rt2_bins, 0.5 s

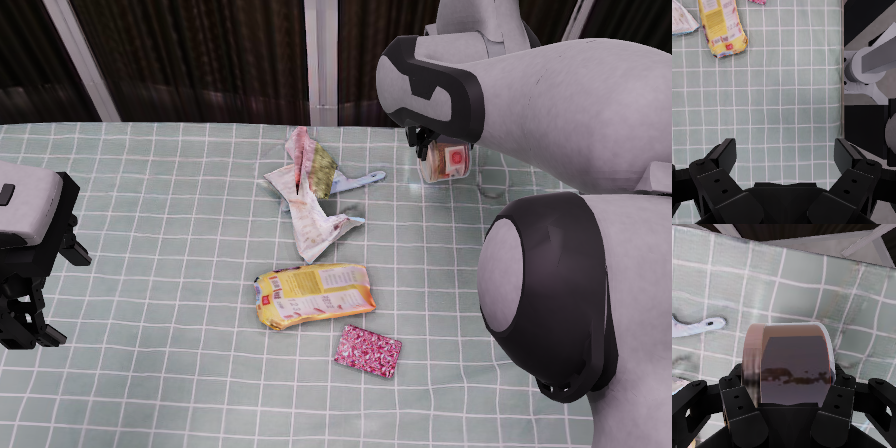R 688 -207 101, 0 -1 -100, 23 -97 1, 58. L 331 221 271, -3 -20 -98, -100 0 4, 85. Camera 84 -80 887, 50 3 -86, 7 -100 0

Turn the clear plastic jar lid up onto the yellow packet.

0 96 155 156 128 129 119 200 146 105 107 78 127 130 0
